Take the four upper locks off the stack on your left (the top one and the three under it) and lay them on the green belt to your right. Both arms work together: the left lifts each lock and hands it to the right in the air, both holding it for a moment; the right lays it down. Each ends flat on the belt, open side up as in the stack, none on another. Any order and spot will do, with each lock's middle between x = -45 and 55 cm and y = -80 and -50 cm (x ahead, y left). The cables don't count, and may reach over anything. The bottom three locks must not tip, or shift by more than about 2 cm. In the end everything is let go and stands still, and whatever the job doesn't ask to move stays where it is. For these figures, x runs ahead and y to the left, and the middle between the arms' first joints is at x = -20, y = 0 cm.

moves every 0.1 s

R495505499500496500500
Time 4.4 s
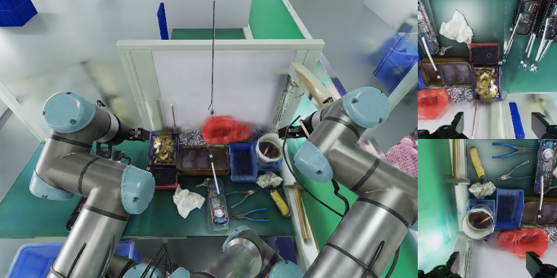C551 R569638366498587549400500496088 L437638364501587550400500501088

R490509498500493500500
R473526493501479500500
R458541489501467500500
R440558485501454501500 L499501500
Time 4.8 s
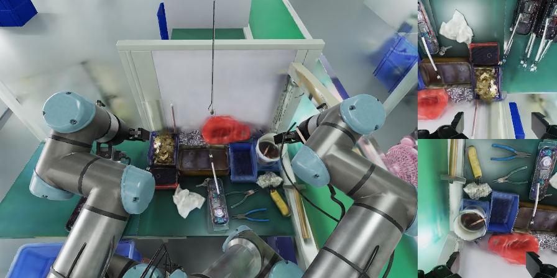C551 R563644365491587549402500481088 L437638364501587550400500501088

R427571481502444501500
R418579479502437501500 L492511496498501500500
R413584477502433502500 L484520492496501500500
R411586476502431502500 L470538484492503501500
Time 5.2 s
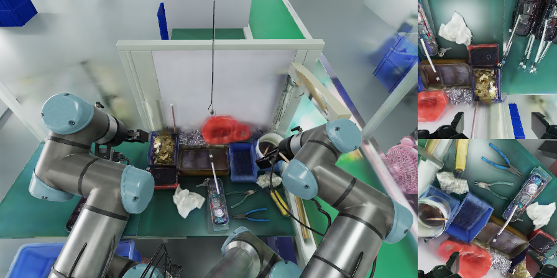C551 R545662359468586539423500436088 L435640363501587549400500502088

R410587474502430502500 L457554477488504501500
R414583475502433503500 L445569471485505501500
R419579475501437503500 L437580467483505501500
R433566479501447502500 L432586464482506501500
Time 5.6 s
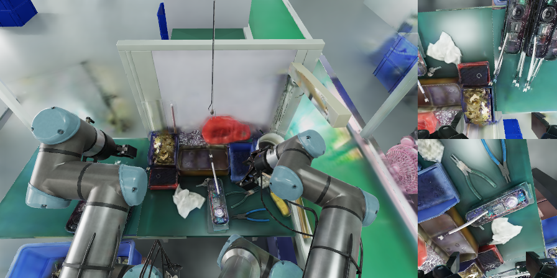C551 R525682353450585516469500405088 L423655356502592539400500505088

R445554482500457502500 L429590462481506502500
R463537487500470501500 L427591460480506502500
R476524492500481501500 L426592460480506502500
R487513495500489500500 L427591460480506502500
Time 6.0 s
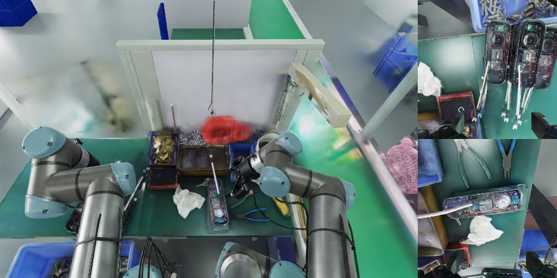C551 R514692349447585501498500400088 L406677347502597523401499510088

R493507498500495500500 L428590460481506502500
R497504499 L434583463483506503500
R498502499 L439576465484506503500
L451562472487505502500
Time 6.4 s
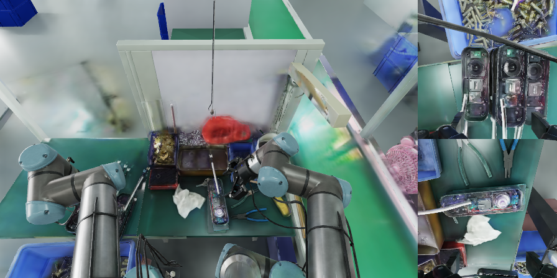C551 R513694349447585499501500400088 L390697338501600508401500515088

L461549477489504502500
L474534484493502501500
L484521490495501501500
L491512494
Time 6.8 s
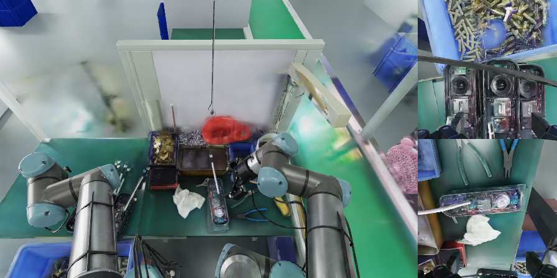C551 R513694349447585499501500400088 L382706333500600501402500518088

L496506497
L498504498
L499502499
hold
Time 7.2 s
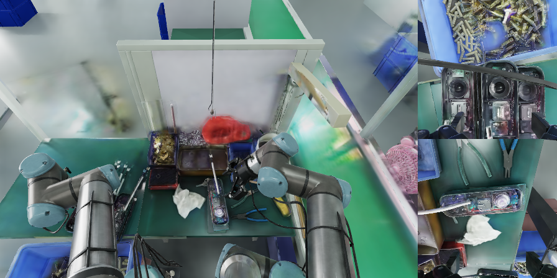C551 R513694349447585499501500400088 L382707333500600500402500518088

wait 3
L498505501
L495510501
L493524502501499500500
L492537502
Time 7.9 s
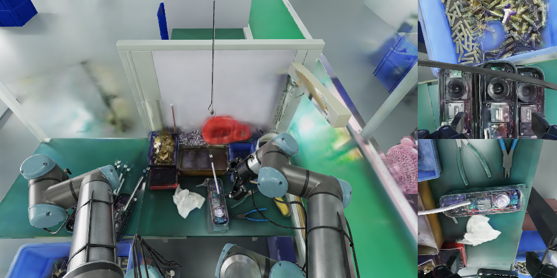C551 R513694349447585499501500400088 L381710333500600500402500518088

L494547501
L496553501
L498551500
L499548500
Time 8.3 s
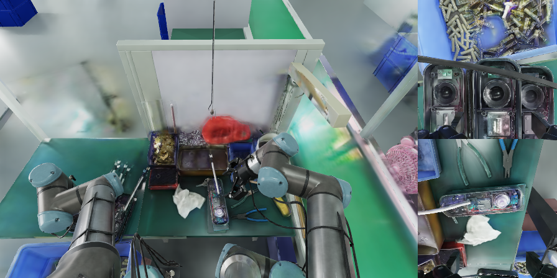C551 R513694349447585499501500400088 L379722333500600501401499517088

L500537500
L500527500
L501517500
L501510500
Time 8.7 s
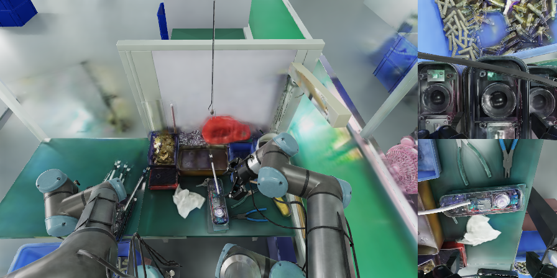C551 R513694349447585499501500400088 L379729333500600501401499517088

L500505500
L500502500
hold
hold
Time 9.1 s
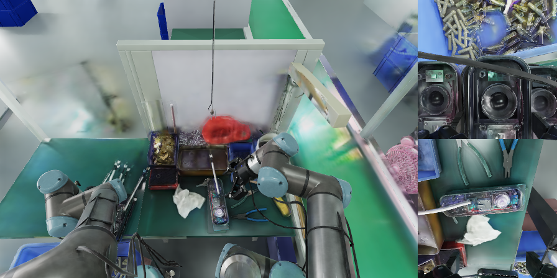C551 R513694349447585499501500400088 L379730333500600501401499517088

hold
L500500500500499500462
L500500500500499500462
L500500500500499500462
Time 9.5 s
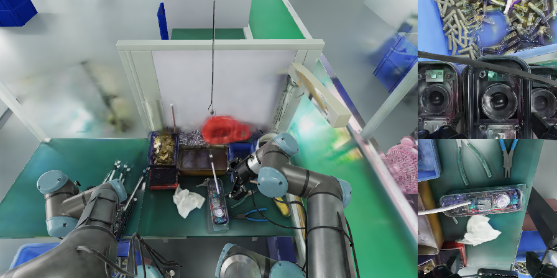C551 R513694349447585499501500400088 L379730333500600501401500517082

hold
L500500500500500500473
L500500500500500500477
L500500500500500500477
L500500500500500500477
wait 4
L500496500
L500492500
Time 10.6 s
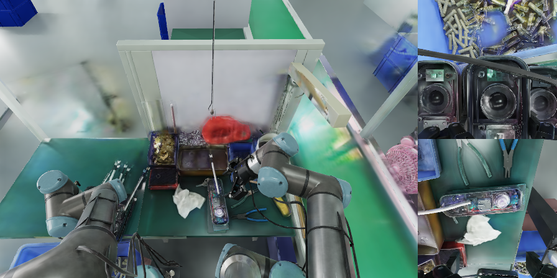C551 R513694349447585499501500400088 L379730333500600501401500516074

L500481500
L500470501
L504462503500502500490
L508457503500503500490
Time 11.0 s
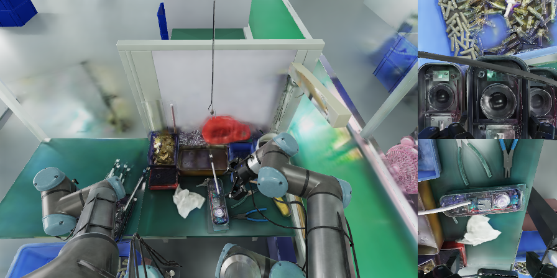C551 R513694349447585499501500400088 L380725332500600500401500516074

L524456505500509500490
L540456506501514500490
L562464508501521500490
L579471509501527500490
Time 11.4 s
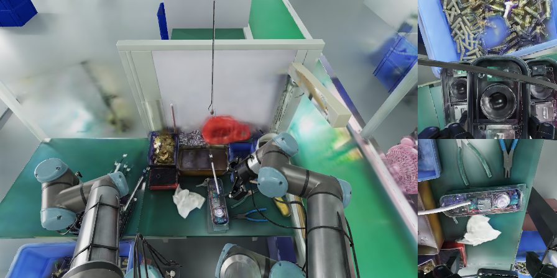C551 R513694349447585499501500400088 L388715334500600500404500526074

L594481510501532500490
L603489510500535500490
L608494510500536500490
L610497510500537500490
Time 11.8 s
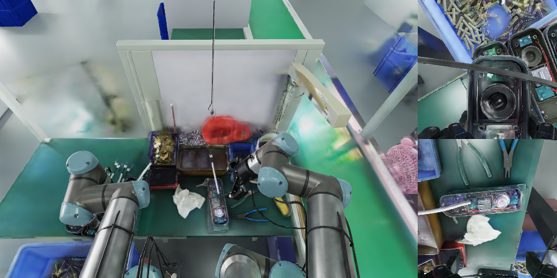C551 R513694349447585499501500400088 L412711338500600500415500552074

L611499509500538500490
L612499509500538500490
L612499509501538500490
L613499509501538500490
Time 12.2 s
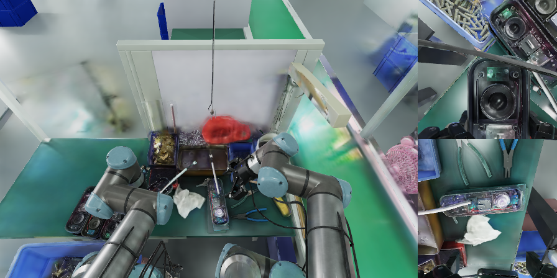C551 R513694349447585499501500400088 L439711341500600500435500576074

L613499509501538500490
L613499509500538500490
L613499510500537500490
L612498511500537500490
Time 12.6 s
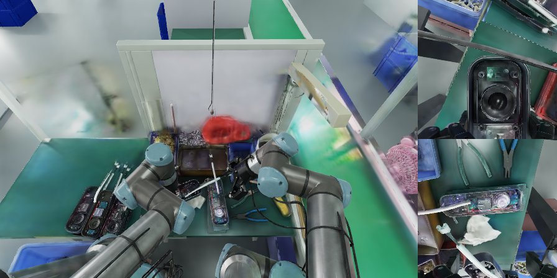C551 R513694349447585499501500400088 L465711345500600500462500593074

L605498510500535499490
L597498509501532499490
L580499507501526499490
L565499506501521499490
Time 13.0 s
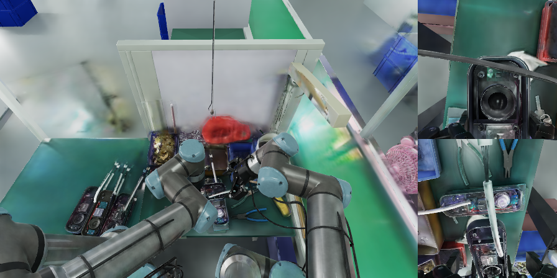C551 R513694349447585499501500400088 L488711348500600500488500599074

L545499504500515500490
L529499503500510500490
L517498502500506500490
L510498502
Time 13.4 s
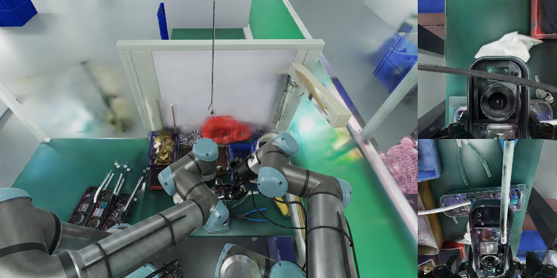C551 R513694349447585499501500400088 L496711349500600500498500600074

L506498501
L504498501
L502498501
hold
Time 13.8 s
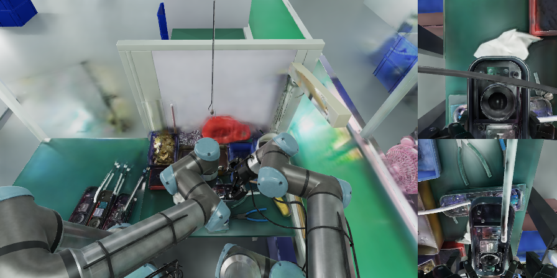C551 R513694349447585499501500400088 L497711349500600500499500600074

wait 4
R496507501
R492514501
R485527501
R479537501
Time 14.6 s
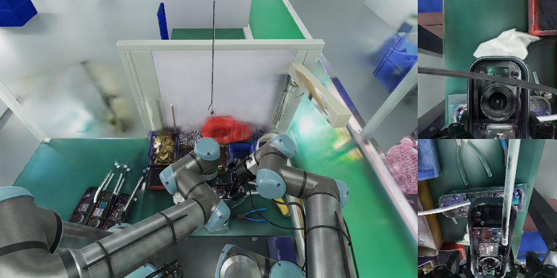C551 R511697349447585499501500400088 L498711349500600500499500600074

R476542501
R476543501
R480535500
R484527500
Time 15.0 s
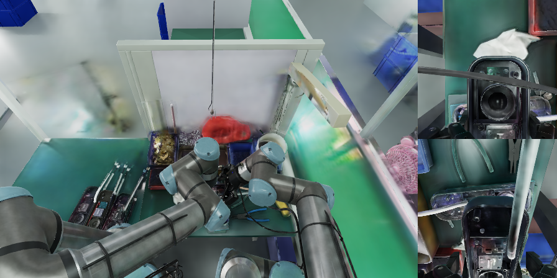C551 R506706349447585499501500400088 L497711349500600500499500600074

R490517500500500500463
R494510500500500500463
R496506500500500500463
R498503500
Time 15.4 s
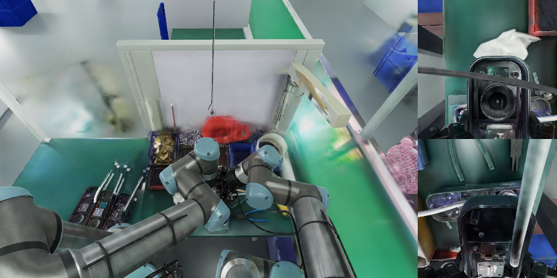C551 R504709349447585499501500400074 L497711349500600500499500600074

R499502500500500500477
R499501500500500500477
R500500500500500501477
R500500500
hold
